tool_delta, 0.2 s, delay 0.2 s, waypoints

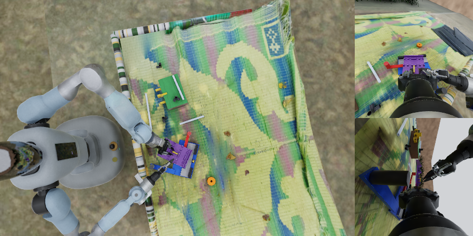R -29 1335 -136, 73 16 67, 12 -99 11, 4. L -27 1295 -91, 52 77 -37, -42 -15 -89, 23. Camera 1429, 0 100 9, 100 0 0

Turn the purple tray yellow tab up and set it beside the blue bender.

R500500499500500500496 L491495528500500500499
